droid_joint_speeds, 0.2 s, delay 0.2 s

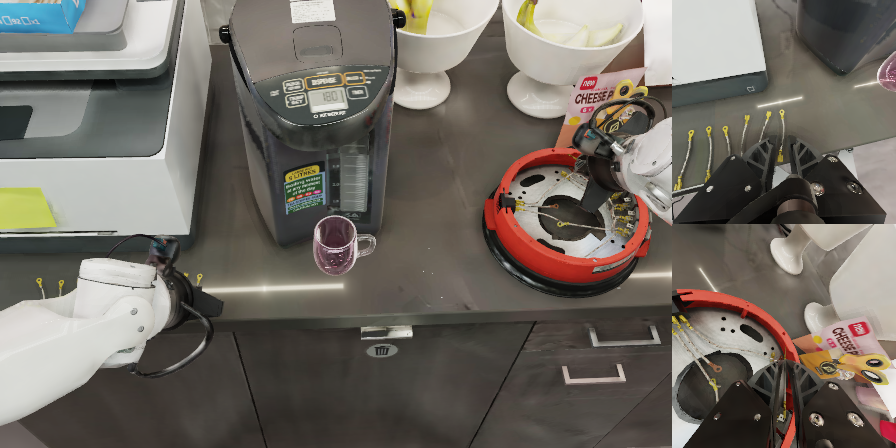R joints 25 -42 -56 -67 66 13 20, 650 -390 91, 66 6 -74, 65 -55 53, 0. L joints 1 -28 15 -112 -119 30 44, 483 197 35, 53 -12 -84, -22 -97 0, 13. Camera 17 12 869, 57 -3 -82, -6 -100 0

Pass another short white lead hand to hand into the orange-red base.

[0.00, 0.01, 0.00, 0.00, 0.00, 0.00, 0.00, 1.00, 0.00, 0.00, 0.00, 0.00, 0.00, -0.01, 0.01, 0.85]
